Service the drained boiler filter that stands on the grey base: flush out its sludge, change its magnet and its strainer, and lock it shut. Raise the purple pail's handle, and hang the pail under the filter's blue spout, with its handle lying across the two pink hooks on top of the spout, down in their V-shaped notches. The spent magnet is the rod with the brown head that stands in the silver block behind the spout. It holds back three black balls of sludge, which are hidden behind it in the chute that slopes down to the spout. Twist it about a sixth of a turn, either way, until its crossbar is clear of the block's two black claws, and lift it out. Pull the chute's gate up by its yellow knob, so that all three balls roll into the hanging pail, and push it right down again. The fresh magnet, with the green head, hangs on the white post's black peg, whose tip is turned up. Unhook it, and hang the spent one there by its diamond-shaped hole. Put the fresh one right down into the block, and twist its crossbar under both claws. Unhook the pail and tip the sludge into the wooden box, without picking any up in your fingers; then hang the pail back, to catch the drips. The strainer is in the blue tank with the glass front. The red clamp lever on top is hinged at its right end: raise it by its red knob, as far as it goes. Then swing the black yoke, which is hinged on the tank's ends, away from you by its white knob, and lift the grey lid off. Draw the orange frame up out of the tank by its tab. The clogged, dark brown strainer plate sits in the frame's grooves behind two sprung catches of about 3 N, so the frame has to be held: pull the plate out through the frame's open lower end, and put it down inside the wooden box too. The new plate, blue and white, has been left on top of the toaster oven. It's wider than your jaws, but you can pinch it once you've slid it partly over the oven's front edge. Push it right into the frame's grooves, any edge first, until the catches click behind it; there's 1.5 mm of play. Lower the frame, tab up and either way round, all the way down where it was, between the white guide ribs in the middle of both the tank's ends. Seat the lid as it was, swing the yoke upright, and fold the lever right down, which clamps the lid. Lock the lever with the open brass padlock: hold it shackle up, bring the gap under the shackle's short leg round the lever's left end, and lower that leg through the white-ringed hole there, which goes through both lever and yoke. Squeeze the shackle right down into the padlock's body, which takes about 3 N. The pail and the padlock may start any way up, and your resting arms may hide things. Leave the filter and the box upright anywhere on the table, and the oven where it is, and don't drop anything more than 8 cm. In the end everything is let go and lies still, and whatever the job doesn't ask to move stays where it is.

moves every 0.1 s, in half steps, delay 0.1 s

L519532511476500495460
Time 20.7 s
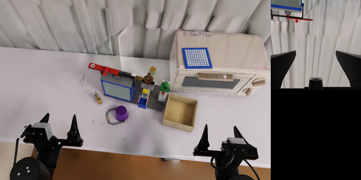C561 R563645300509504600400501509084 L442643309511507599401509510084

L535564524451500489460
L544582532435498488460
L544580534435494486474
L550582535435490488486
L550586535433488492500
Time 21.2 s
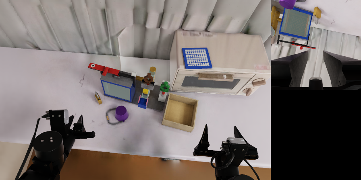C561 R563645300509504600400501509084 L451660315513549586402520504029

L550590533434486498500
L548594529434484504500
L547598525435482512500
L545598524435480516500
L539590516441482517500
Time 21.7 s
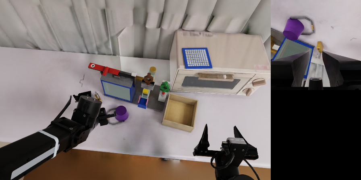C561 R563645300509504600400501509084 L465682325504588547403514482026

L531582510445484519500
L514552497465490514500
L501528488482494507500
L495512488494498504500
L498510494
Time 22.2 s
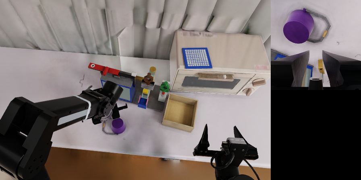C561 R563645300509504600400501509084 L469691327495596526404502472026

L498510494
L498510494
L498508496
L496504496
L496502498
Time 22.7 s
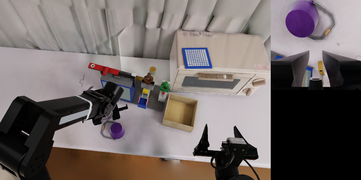C561 R563645300509504600400501509084 L469692326494597525404501473026

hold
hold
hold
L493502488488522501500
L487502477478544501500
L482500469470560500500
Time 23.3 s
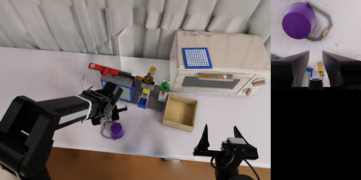C561 R563645300509504600400501509084 L468693325494598521402499479026

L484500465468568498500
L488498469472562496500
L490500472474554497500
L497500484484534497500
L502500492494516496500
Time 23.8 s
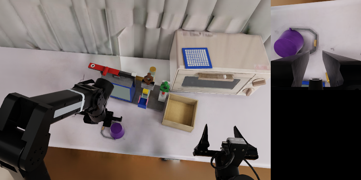C561 R563645300509504600400501509084 L464693318499600500403499524026

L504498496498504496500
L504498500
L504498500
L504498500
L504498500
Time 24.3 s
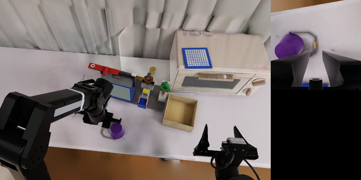C561 R563645300509504600400501509084 L464693318500600499403500526026

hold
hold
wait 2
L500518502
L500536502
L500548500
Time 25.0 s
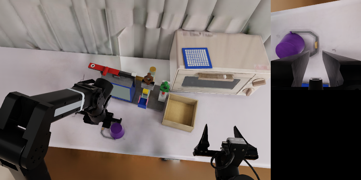C561 R563645300509504600400501509084 L465694318501600499403501526026

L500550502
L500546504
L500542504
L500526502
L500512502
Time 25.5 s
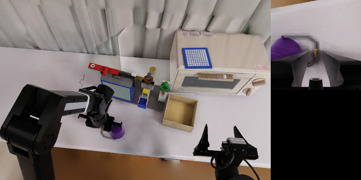C561 R563645300509504600400501509084 L465704318501600499403501526026

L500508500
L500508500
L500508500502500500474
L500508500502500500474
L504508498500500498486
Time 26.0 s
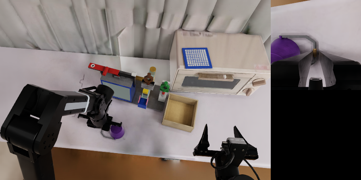C561 R563645300509504600400501509084 L464704319500600500403500526010

L504508496498500498495
L504508496498500498495
L504508496498500498495
L508488496
L512468493
L516452491
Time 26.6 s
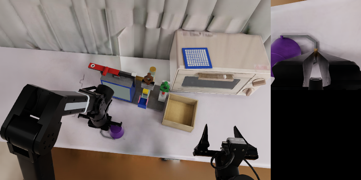C561 R563645300509504600400501509084 L465703318500600500403500526006

L516446493
L520450491
L521450489
L523452487
L525454487
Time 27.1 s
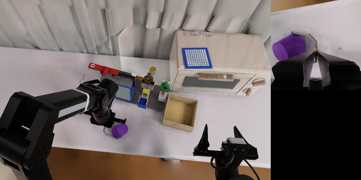C561 R563645300509504600400501509084 L470692317501600500404501526006

L527456486
L527456486
L527454486
L527456486
L525456489
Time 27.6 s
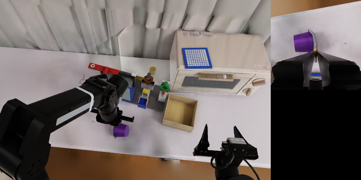C561 R563645300509504600400501509084 L478680315502600500404502527006

L525458489
L518452493500488500495
L512444497502478500495
L516460505504452496495
L528480506504434494495
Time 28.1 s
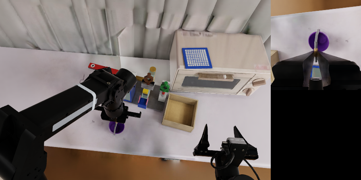C561 R563645300509504600400501509084 L483671314503600500402503517006

L535494510504422492495
L539494516505418490495
L537496516505414490495
L537496516505414490495
L537496518507414490495
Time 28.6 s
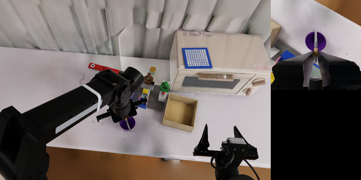C561 R563645300509504600400501509084 L492670316509599506411511455006

L535494520507414490495
L535494520508414492495
L533496520508414492495
L527496517508426494495
L521496515506436496495
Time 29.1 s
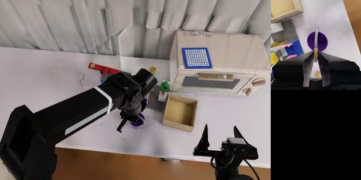C561 R563645300509504600400501509084 L500669319510598515450518415006

L509496512506460498495
L498498506504480502495
L494498504502494504495
L494498504
L494498502
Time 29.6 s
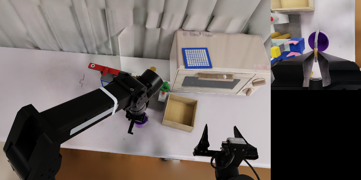C561 R563645300509504600400501509084 L502669321509598519470520407006

L492500502
L494500502
hold
hold
hold
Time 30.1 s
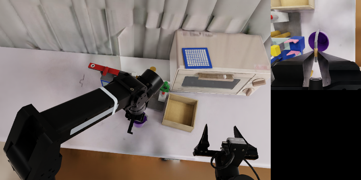C561 R563645300509504600400501509084 L501669321507598519470520407006

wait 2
L505498514
L510498528
L512500535
L510500536
L510500534
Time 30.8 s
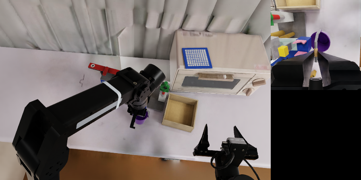C561 R563645300509504600400501509084 L503669326507598520471521407006

L510500534
L510504530
L510506528
L507518516
L504528506
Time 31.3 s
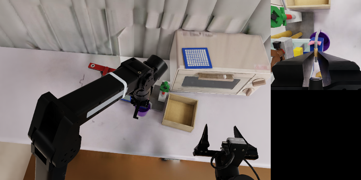C561 R563645300509504600400501509084 L506669334506598520471521407007

L502520500
L502510500
L502510500500500498517
L502508500500500498517
L502508500500500498513
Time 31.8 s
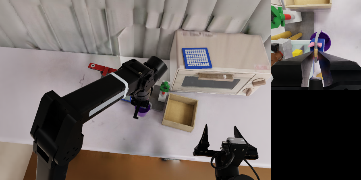C561 R563645300509504600400501509084 L506672334506598520470521407020

L502504500
hold
hold
hold
hold
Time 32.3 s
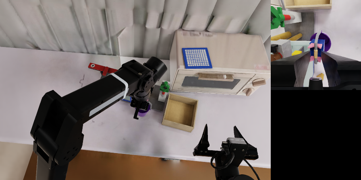C561 R563645300509504600400501509084 L506672334507598520471521407022

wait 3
R476512507486502503460 L498474494
R451524513470502504460 L495448488
R435528518458508504463 L493448490500520496508
R431528522454514507482 L494462494502538494508
R429530522454516509493 L490480499504562492505
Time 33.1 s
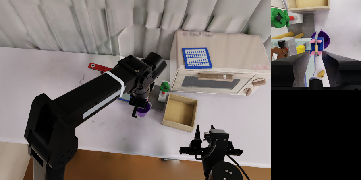C561 R548653303506532594400502506035 L505665333511598519462522410029

R431530520456514508500 L492482502507576488500
R447528513462512508500 L494480506511582483500
R458524508470510506500 L496480506515584483500
R482514503484508503500 L498478506517586483500
R498506500494504500500 L500476508519586483500
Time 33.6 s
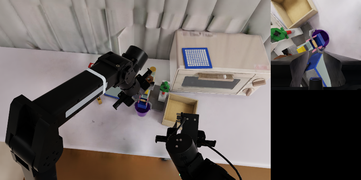C561 R535658306509557581401500512034 L502662334531594512422533446029

R504500500 L500476508523584483500
R504498502 L500476508525582483500
L502476506529582480500
L502476508531580478500
L505476510535578476500
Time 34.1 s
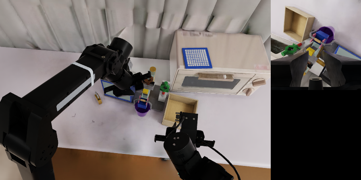C561 R536659306510558581401500512034 L501658336549587503413549506029

L507476512539576474500
L511476513545572473500
L513476517548570471500
L517474523552568469500
L517474525554566469500
